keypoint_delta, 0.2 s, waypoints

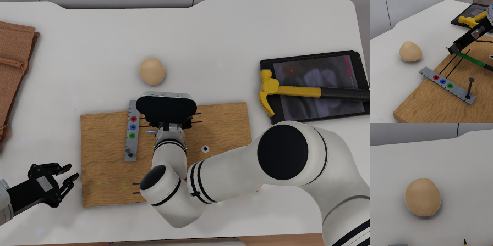R 1 797 240, 3 79 61, 100 0 -5, 9. L -203 748 94, 59 64 49, 64 0 -77, 19. Camera 853, 4 97 26, 100 -4 0

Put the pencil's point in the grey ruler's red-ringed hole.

R501505501508498501489498502 L500500500503500497497500504
